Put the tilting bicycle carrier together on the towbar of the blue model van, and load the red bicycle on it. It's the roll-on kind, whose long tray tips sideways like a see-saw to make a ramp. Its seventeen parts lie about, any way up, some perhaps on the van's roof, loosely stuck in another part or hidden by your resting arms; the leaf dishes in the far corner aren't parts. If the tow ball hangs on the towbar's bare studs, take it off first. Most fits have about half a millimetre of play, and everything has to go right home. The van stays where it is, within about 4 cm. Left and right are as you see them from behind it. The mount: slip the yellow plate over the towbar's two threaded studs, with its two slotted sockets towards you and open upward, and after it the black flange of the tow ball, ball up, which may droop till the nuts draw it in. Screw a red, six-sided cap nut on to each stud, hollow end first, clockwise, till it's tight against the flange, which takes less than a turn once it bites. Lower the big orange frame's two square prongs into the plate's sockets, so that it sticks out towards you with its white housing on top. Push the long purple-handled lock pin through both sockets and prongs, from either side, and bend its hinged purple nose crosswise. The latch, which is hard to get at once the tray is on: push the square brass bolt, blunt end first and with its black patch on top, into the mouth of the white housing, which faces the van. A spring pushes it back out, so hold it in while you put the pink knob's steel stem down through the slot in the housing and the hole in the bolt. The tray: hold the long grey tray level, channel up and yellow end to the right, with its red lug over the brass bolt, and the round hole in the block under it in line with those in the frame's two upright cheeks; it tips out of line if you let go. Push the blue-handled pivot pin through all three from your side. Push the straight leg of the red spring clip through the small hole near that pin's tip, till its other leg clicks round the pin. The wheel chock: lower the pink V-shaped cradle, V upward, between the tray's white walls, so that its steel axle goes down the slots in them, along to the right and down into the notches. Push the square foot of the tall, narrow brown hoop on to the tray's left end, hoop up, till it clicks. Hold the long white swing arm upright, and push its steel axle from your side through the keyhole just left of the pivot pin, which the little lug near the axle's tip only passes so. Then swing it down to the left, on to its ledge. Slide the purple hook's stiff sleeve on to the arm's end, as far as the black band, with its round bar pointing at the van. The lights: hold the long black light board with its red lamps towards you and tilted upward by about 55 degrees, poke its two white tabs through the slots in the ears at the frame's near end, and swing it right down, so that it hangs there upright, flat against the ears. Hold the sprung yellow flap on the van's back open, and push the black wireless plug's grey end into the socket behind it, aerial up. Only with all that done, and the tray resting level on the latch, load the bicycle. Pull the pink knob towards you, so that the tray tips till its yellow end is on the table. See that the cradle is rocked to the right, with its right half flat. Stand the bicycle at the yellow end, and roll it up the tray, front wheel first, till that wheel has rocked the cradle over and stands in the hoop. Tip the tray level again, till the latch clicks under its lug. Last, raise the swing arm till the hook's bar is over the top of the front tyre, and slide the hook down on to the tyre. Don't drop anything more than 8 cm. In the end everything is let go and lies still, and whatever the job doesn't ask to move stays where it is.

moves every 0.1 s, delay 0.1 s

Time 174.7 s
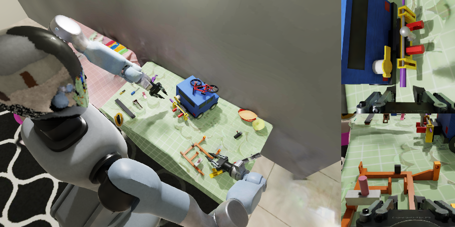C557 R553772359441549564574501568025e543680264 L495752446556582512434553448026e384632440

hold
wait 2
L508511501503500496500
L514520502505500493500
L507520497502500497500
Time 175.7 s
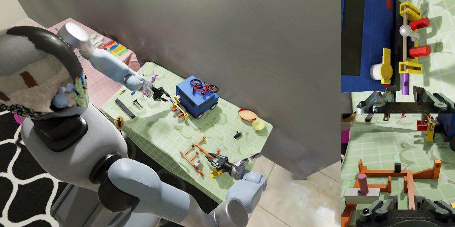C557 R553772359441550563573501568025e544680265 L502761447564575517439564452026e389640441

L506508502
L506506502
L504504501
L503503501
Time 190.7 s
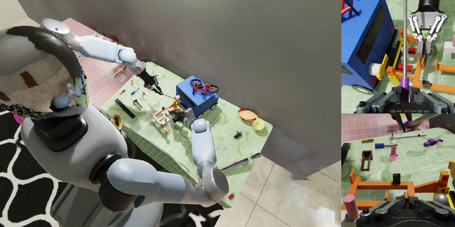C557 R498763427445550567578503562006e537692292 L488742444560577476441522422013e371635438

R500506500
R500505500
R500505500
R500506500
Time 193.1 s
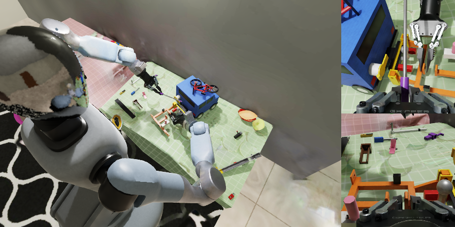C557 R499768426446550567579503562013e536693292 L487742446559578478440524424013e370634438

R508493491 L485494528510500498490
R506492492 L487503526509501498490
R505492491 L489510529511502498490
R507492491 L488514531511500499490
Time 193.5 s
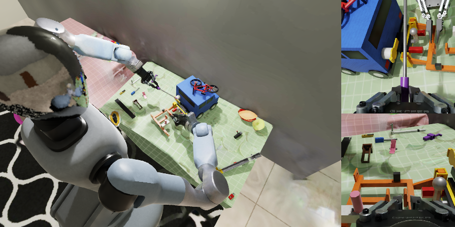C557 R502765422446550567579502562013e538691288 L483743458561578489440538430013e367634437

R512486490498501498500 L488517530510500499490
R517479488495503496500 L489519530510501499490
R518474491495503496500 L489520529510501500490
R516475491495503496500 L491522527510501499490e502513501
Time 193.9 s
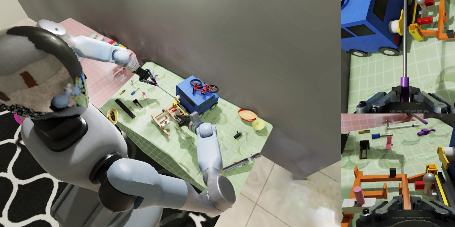C557 R509759417451557566581503559013e542686282 L479750470562578501440549437013e367636437

R519477490495503495500 L492523527511501499490e503515501
R520478491495503496500 L492524525510500499490
R522479491495503496500 L497524522510501499490
R522482491495503496500 L498526518509501499490
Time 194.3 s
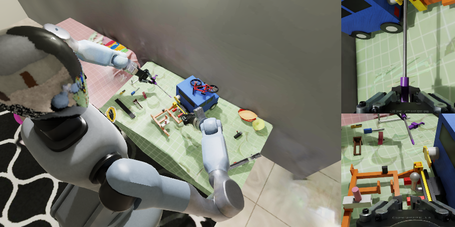C557 R518751412458566562584502554013e546679278 L477758481564576513440560447013e369641438

R521484492495502496500 L498525514507501500490
R511489495497501498500 L497517509505501500490
R511494497498502498500 L501507501
R512499496497502497500 L503503495
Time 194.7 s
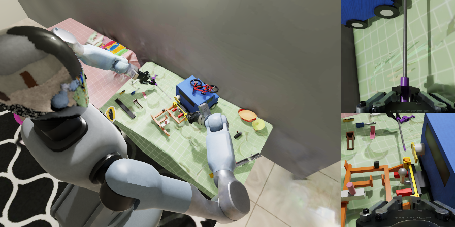C557 R525747409463571560586502551013e549674276 L477765485565574517440564452013e373645439

R512498497497501497500e506488502 L505502493
R509498497497501498500e506488503 L505501493
R508500497498501499500 L503501495
R507500498498501499500 L503500496
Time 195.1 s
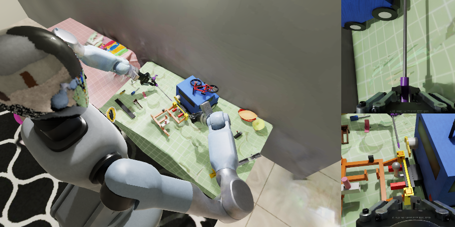C557 R529746409466574558587500550013e550671277 L478766483565574517440564452013e374645439

R506501498 L503500496
R507500498498501499500 L503500496
R507501497e504490502 L504500496
R506501498499501499500e505489502 L503500497
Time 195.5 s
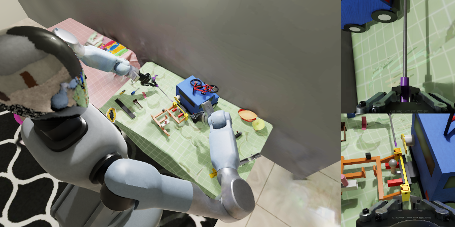C557 R531745408467576557587501549013e551669277 L479766482565574517440564452013e374645439

R505501499 L502500497
hold
hold
hold
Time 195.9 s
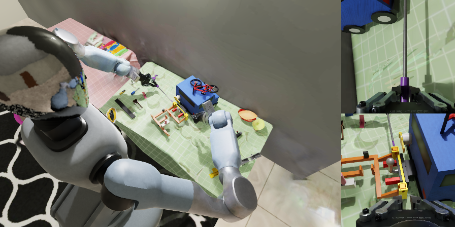C557 R532746408468576556588500548013e551667277 L479766481565574517440564452013e374645439

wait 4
L501500499
L503500498
L503500497
L504500496
L504500496
L504500496
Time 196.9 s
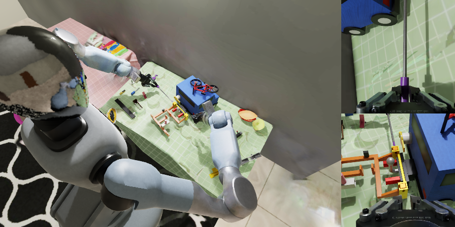C557 R532746408468576556588500548013e551667277 L481766480565574517440564452013e375645439

L503500496
L503500496
L504499496
L504499496
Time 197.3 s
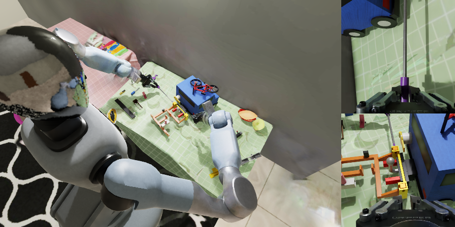C557 R532746408468576556588500548013e551667277 L481766479565574518440564452013e375645439

L503500497
L502500498
hold
hold
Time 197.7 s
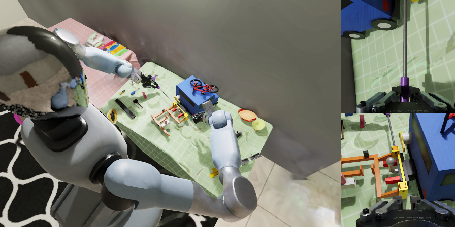C557 R532746408468576556588500548013e551667277 L482766478565574517440564452013e375646439

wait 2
L505499495
L508499490
L511499486
L513499483
L512500484
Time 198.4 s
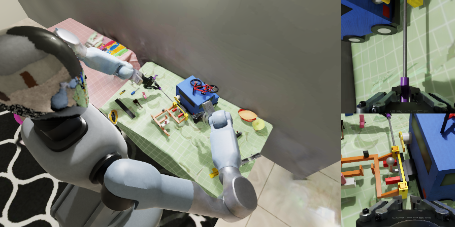C557 R532746408468576556588500548013e551667277 L486766473565574518440564452013e377646439

L511500486
L510500487
L510500486
L510500486
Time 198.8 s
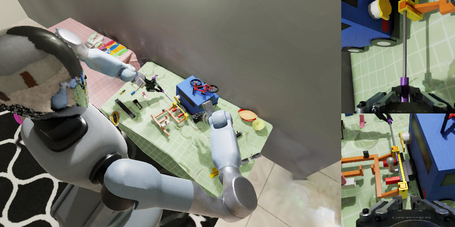C557 R532746408468576556588500548013e551667277 L490766468565574518440564452013e379646439

L511500486
L510500486
L510500486
L509500487
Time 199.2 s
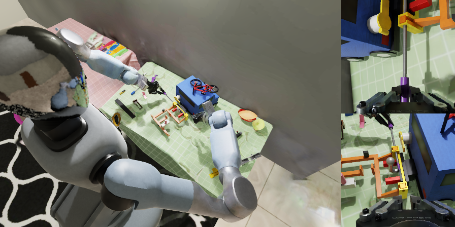C557 R532746408468576556588500548013e551667277 L494766464565574518440564452013e381647440

L508500489
L506500491
L504500495e499505499
L503500496e498505499
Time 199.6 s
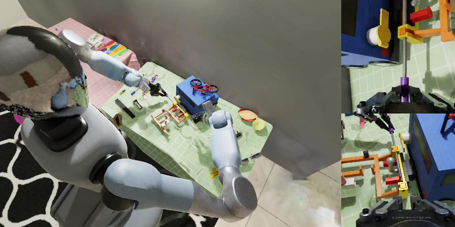C557 R532746408468576556588500548013e551667277 L496766460565574517440564452013e382647440

L502500496
L503500496
L503500495
L504500494
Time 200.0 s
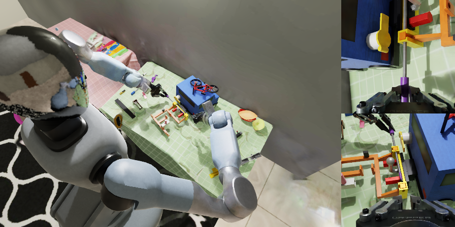C557 R532746408468576556588500548013e551667277 L497766459565574518440564452013e382648440

L503500496
L502500498
hold
hold
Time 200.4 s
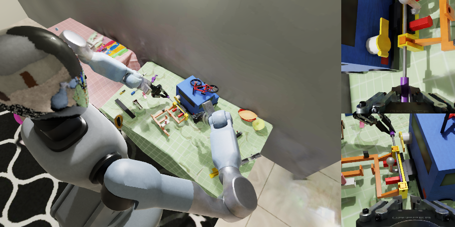C557 R532746408468576556588500548013e551667277 L498766458565574517440564452013e383648440

hold
L501500497499500501490
L502500496
L503500495
L503500495
L503500495
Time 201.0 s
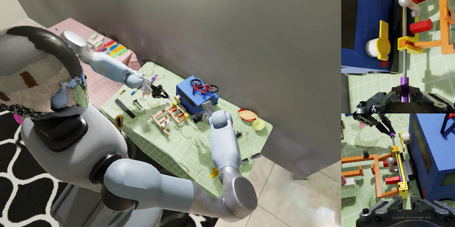C557 R532746408468576556588500548013e551667277 L499766456564575517439563451013e383648440

L503500495
L503500496
L502500497
hold
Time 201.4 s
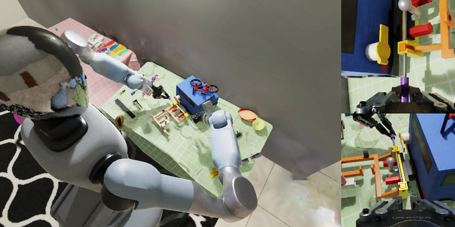C557 R532746408469576556588500548013e551667277 L500766455564575517439563451013e384649440

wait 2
L504500494
L508500489499500501490
L506500491
L506500492
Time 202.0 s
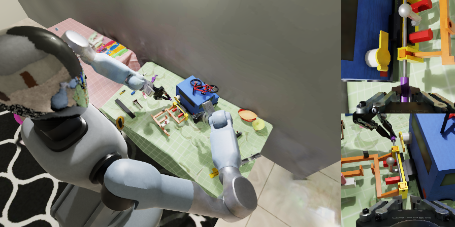C557 R532746408469576556588500548013e551667277 L502766453564575517439562451013e386649440

L507500491
L507500489
L505500492
L504500494
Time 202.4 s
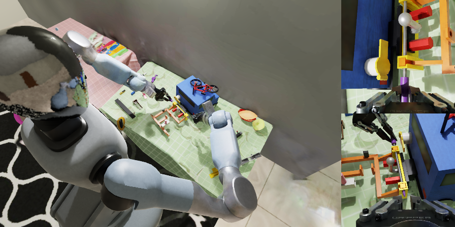C557 R532746408469576556588500548013e551667277 L504766450564575516439562451013e387649440

L503500496
L504500495
L503501495
L503500495
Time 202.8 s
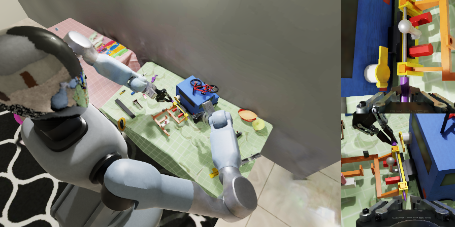C557 R532746408469576556588500548013e551667277 L506766448564575516439562451013e388650440

L502500497499501500490
L502500497
L502500497
L502500497
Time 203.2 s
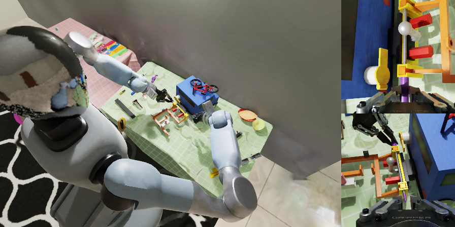C557 R532746408469576556588500548013e551667277 L506766448564576516439562451013e389650440

L501500497
L501500497
L502500497
L501500497
L501500497
L501500497
L501500497
L501500497
L501500497
L501500497
R498501500499507502486 L501500497
R497502500497514504486 L501500497
R492504499497516505494 L501500497
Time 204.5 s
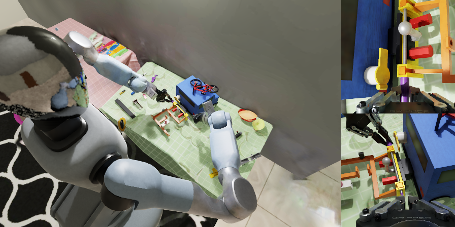C557 R533747408473577558592504538000e551669276 L506766448564576516439562451013e389650440

R492505501498516504500 L501500497
R491507500498515504500e499502496 L501500497
R490506501498515505500e500499499 L501500497
R493507501498515504500 L501500497
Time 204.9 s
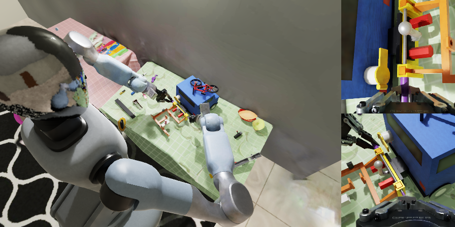C557 R532749408483578561599511513000e549673274 L506766448564576516439562451013e389650440

R493507501498516504500 L501500497
R490507501498516505500e497507504 L501500497
R491506502498515505500e500502506 L501500497
R493507502497515504500 L501500497
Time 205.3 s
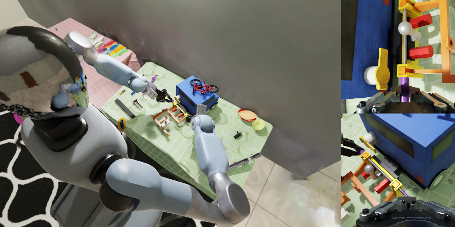C557 R530753408494579561598517487000e547676275 L506766448564576516439562451013e389650440

R493506503498515504500 L501500497
R492506503498516505500e498505510 L501500497
R494507503498516505500e501501513 L501500497
R495506503498515503500 L501500497
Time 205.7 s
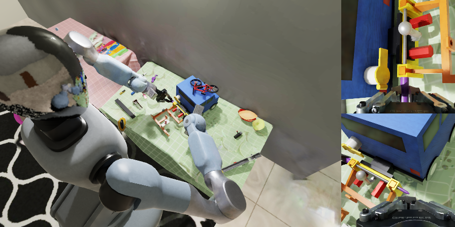C557 R529756410505582557589523460000e545680279 L506766448564576516439562451013e389650440

R494507502498516504500 L501500497
R492507502498516505500 L501500497
R495507503498516505500e494510514 L501500497
R497508504498513504500e495508515 L501500497
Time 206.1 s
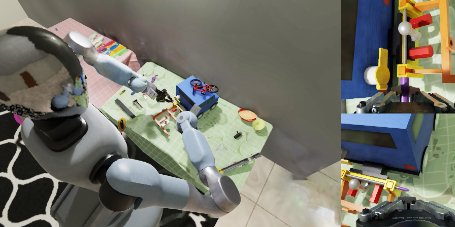C557 R527759410512584553576526441000e543684283 L506766448564576516439562451013e389650440

R500510504498510502500 L501500497
R500507503499506502500 L501500497
R500505502 L501500498
R503504503 L501500497
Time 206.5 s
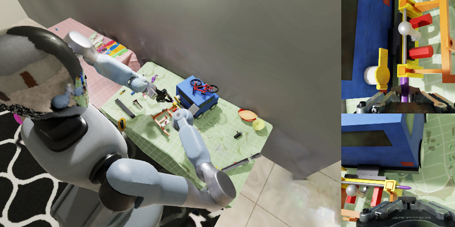C557 R527762411514585550570527434000e542686287 L506766448564576516439562451013e389650440

R501505504 L501500497
R501506504 L501500498
R500506503 L501500497
R500506502 L501500497
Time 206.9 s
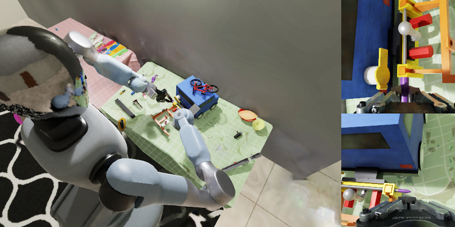C557 R528764413514585550570527434000e541687288 L506766448564576516439562451013e389650440

R500504501 L501500497
L501500497
L501500498
L501500497
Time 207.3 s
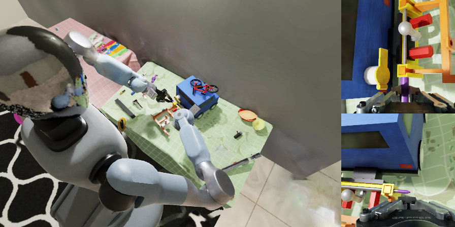C557 R528765413514585550570527434000e541687289 L506766448564576516439562451013e389650440

L501500497
L501500498
L501500497
L501500497
L501500498
L501500497
L501500497
L501500497
L501500497
R501500502 L501500498
R503500504 L501500498
R503500503 L501500497
R504499502 L501500497
R504499502 L501500497
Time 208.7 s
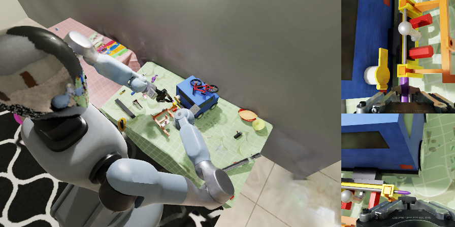C557 R528765414514585550570527434000e541687289 L506766448564576516439562451013e389650440

R505499503 L501500497
R506498504 L501500497
R505497503 L501500498
R505497503 L501500497
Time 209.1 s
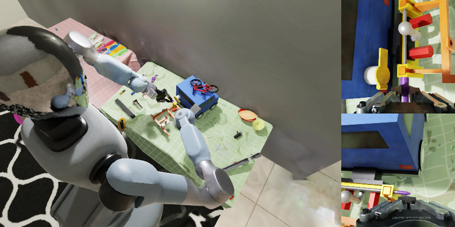C557 R529766414513586550570527434000e541687290 L506766448564576516439562451013e389650440

R505497502 L501500497
R505497502 L501500498
R505496503 L501500497
R505496503 L501500497
R505497502 L501500497
R504497502 L501500497
R504497502 L501500497
R504497502 L501500497
R504497502 L501500497
R504497502 L501500498
R504497502 L501500498
R499489495 L501500497
R494482488 L501500497
R498494492 L501500497
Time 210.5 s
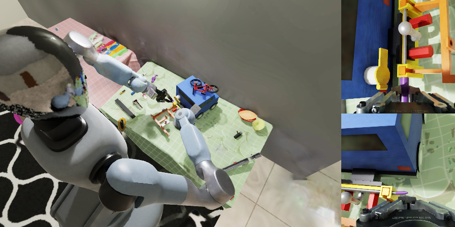C557 R530762412515585550570526433000e541687289 L506766448564576516439562451013e389650440

R502508498 L501500498
R508515497 L501500498
R505515498 L501500498
R501513499 L501500498
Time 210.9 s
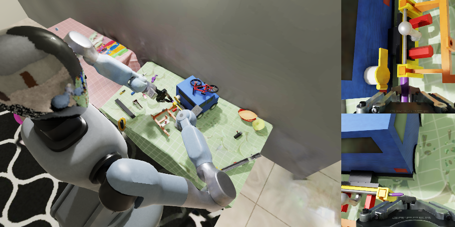C557 R532765412515585551570527434000e542686287 L506766448564576516439562451013e389650440

R498510500 L501500498
R498507500 L501500498
R498507500 L501500498
R498507501 L501500498
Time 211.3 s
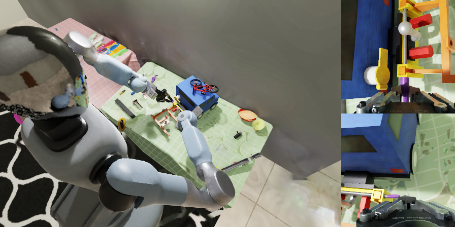C557 R533768413515585551570527434000e541687288 L506766448564576516439562451013e389650440

R498508501 L501500498
R498508501 L501500498
R498507500 L501500498
R497505499 L501500498
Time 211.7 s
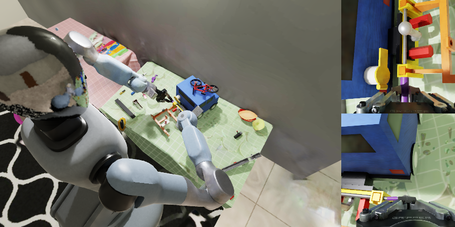C557 R533770414515585551570527434000e541688289 L506766448564576516439562451013e389650440

R497504498 L501500498
R496503498 L501500498
R496503498 L501500498
R496502498 L501500498
R496502498 L501500498
R497502498 L501500498
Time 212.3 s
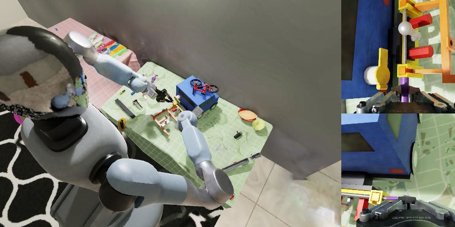C557 R533770414515585550570527434000e541688289 L506766448564576516439562451013e389650440

R498501499 L501500498
L501500498
L501500498
L501500498
L501500498
L501500498
R499496500 L501500498
R498493500 L501500498
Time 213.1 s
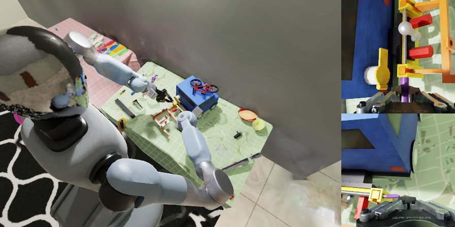C557 R532770414514585550570527434000e541688289 L506766448564576516439562451013e389650440

R498490501 L501500498
R500489501 L501500498
R500489502 L501500498
R500489502 L501500498
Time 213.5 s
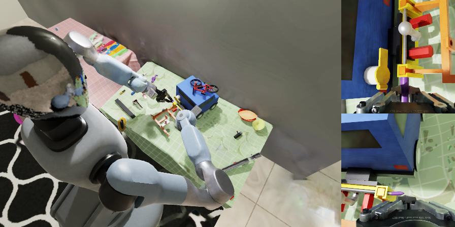C557 R530767414514586550570527434000e541687289 L506766448564576516439562451013e389650440

R500489502 L501500498
R500490503 L501500498
R500490504 L501500498
R499490505 L501500498
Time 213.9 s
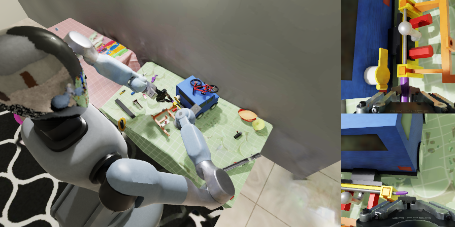C557 R529764414514586549570527434000e541687290 L506766448564576516439562451013e389650440

R498490507 L501500498
R497491508 L501500498
R499494506 L501500498
R501496504 L501500498
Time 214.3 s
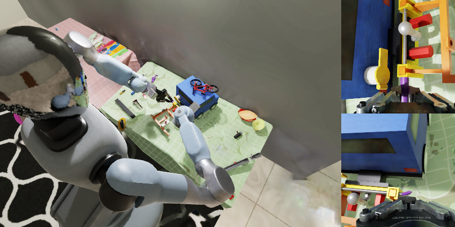C557 R528762416514586550570527434000e541687291 L506766448564576516439562451013e389650440

R503498502 L501500498
R503498501 L501500498
R502498501 L501500498
R502499501 L501500498
L501500498
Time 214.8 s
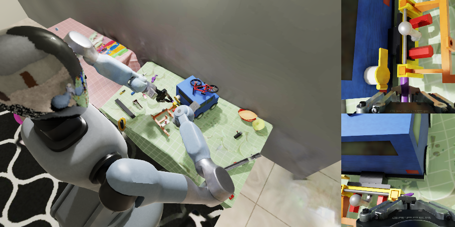C557 R528762416514585550570527434000e541686291 L506766448564576516439562451013e389650440

L501500498
L501500498
L501500498
L501500498
L501500498
L501500498
R501500498 L501500498
R503500496 L501500498
R503500496 L501500498
R500500497 L501500498
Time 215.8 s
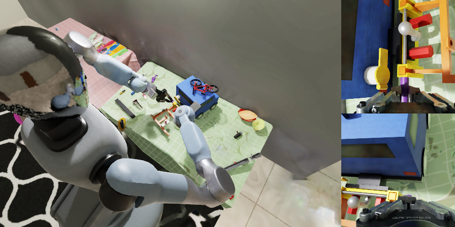C557 R529761415515585550570527434000e542686290 L506766448564576516439562451013e389650440

R499500498 L501500498
L501500498
L501500498
R499501499 L501500498
L501500498
L501500498
L501500498
L501500498
L501500498
L501500498
L501500498
L501500498
R499493496 L501500498
R498487492 L501500498
R497483492 L501500498
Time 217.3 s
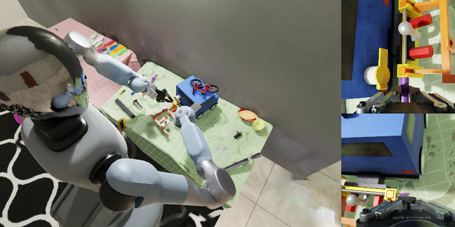C557 R529759413514586550570527434000e542685289 L506766448564576516439562451013e389650440

R496482493 L501500498
R500497497 L501500498
R503511500 L501500498
R505519499 L501500498
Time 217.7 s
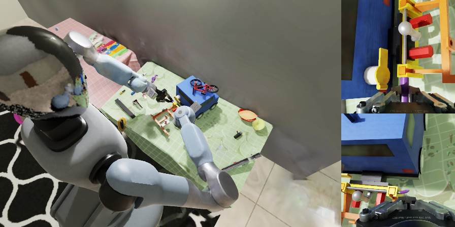C557 R529757411514585551570528434000e543684286 L506766448564576516439562451013e389650440

R504513499 L501500498
R503509502 L501500498
R502508504 L501500498
R502510503 L501500498
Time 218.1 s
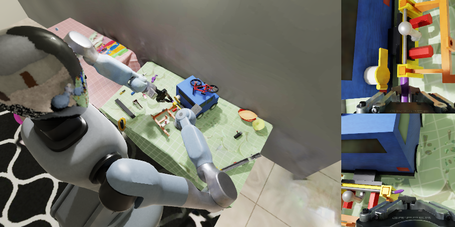C557 R530762412514585550570527434000e542686286 L506766448564576516439562451013e389650440

R502507502 L501500498
R502506502 L501500498
R501505503 L501500498
R501506503 L501500498
